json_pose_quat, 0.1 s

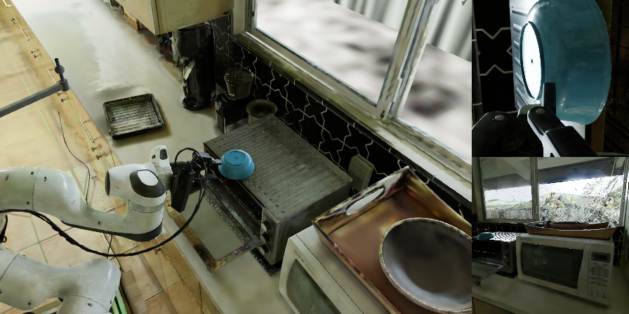R 467 250 273, 94 6 -33, -33 -2 -94, 55. Camera 111 -570 1173, 34 64 -69, 89 -46 0
{"arm": {"position": [0.467, 0.250, 0.273], "rotation": [0.420, -0.595, 0.559, -0.396], "gripper": 0.055}}

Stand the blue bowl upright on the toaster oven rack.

{"arm": {"position": [0.466, 0.246, 0.271], "rotation": [0.419, -0.594, 0.562, -0.395]}}
